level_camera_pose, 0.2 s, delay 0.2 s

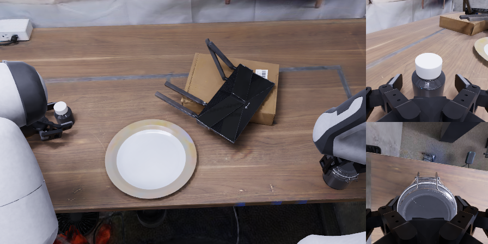R 430 916 502, 0 100 0, -98 0 -20, 85. L -363 928 693, 71 38 59, 64 1 -77, 85. Camera 970, 0 81 58, 100 0 0
R607729375500600500402500480085 L409732423571538559564501423085

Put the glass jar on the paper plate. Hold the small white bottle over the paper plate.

R607729375500600500402500480081 L409732423571538559564501423081
